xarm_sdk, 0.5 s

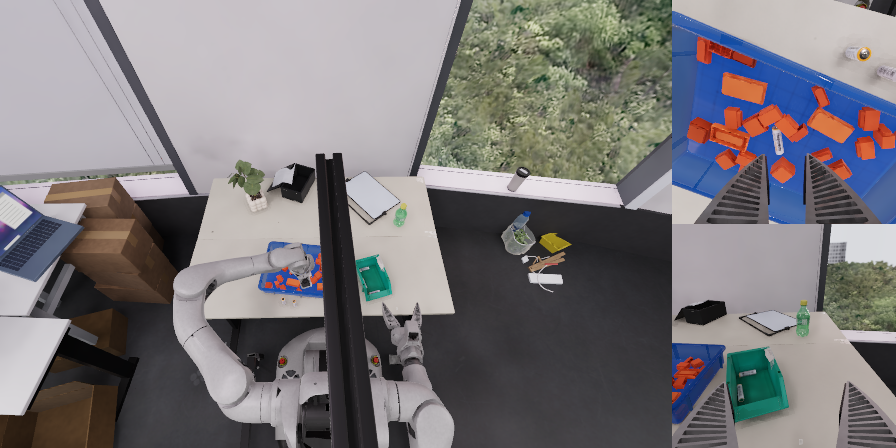R 356 -267 191, 93 -2 -37, -2 -100 0, 119. L 552 111 100, 33 -2 -94, -27 96 -11, 40. Camera -92 4 1378, 57 -2 -82, -1 -100 2
right.set_servo_cartesian([356.3, -267.1, 190.8, 179.9, -68.4, -1.1])
right.set_gripper_position(845)
left.set_servo_cartesian([552.4, 110.9, 100.2, -173.2, 18.4, -162.3])
left.set_gripper_position(281)

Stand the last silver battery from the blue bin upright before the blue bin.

right.set_gripper_position(844)
left.set_servo_cartesian([566.3, 91.7, 95.7, -177.7, 15.9, -160.5])
left.set_gripper_position(285)
